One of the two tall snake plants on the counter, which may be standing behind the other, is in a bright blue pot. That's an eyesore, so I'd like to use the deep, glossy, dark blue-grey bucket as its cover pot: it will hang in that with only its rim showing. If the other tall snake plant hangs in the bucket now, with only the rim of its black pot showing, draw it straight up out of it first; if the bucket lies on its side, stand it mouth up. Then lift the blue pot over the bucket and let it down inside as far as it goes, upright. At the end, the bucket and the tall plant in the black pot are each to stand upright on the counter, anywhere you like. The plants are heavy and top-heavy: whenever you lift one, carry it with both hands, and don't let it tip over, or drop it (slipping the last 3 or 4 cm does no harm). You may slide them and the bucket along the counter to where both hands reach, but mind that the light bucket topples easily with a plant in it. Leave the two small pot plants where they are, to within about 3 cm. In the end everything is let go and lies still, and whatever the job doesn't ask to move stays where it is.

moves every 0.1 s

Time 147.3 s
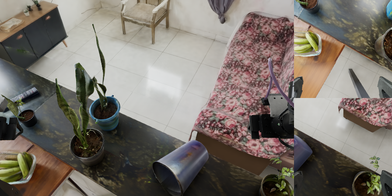C549 R587654349499590543600502498090 L378658352505590544600496498090

R492503498500499500460
R485506497500499499460
R472510493500498498480
R464510490500498498500
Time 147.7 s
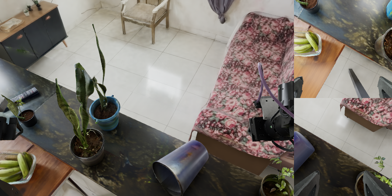C549 R581657348499591541600500503050 L378658352505590544600496498090

R467508490
R468507491501502498500
R468508492502503497500
R464509491502502496500
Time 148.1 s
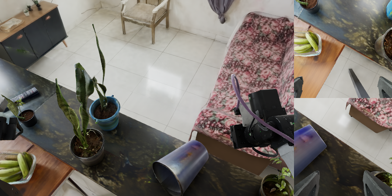C549 R567661345498591541600498509050 L378658352505590544600496498090

R476506493502504497500
R478504494502505497500
R475504493502505497500
R466507491502503496500
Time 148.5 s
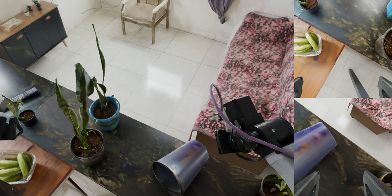C549 R556662342500591542599495512050 L378658352505590544600496498090

R475508493501504497500
R477509494501505496500
R475509494501505495500
R467510492501502494500
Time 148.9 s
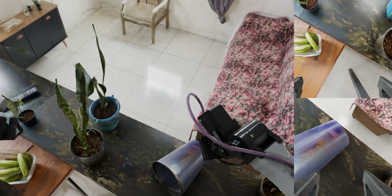C549 R545665340502590543599491514050 L378658352505590544600496498090

R477507494501503495500
R478505495502504495500
R475503494503503494500
R467505491503500493500
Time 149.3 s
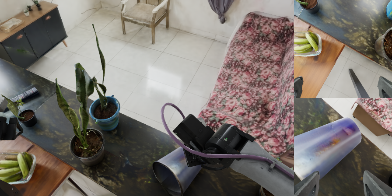C549 R533669337505590542598486517050 L378658352505590544600496498090

R477504494503501494500
R479504495504501492500
R476504495505500491500
R468507493505497488500
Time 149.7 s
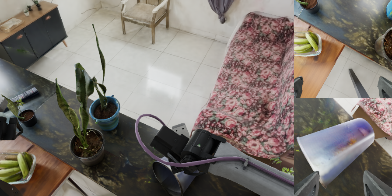C549 R522672335509589544596480521050 L378658352505590544600496498090

R479506495504498490500
R483508496505497487500
R482509495506494483500
R485506496505495485500
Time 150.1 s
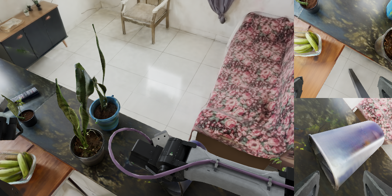C549 R513677333515587547591469528050 L378658352505590544600496498090

R487509496505493483500
R494508499506493481500
R494507500507491478500
R493509499507489476500
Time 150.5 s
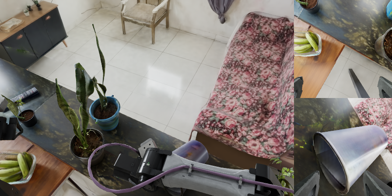C549 R507682332524582551583455533050 L378658352505590544600496498090

R497508500507488475500
R499505502507487475500
R501503503507487475500
R501502504507487475500
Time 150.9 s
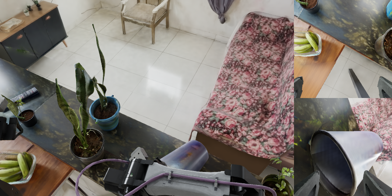C549 R505687331533575558568439540050 L378658352505590544600496498090

R502501504507487475500
R503500504506488475500
R503499504506488475500
R503499504506488475500
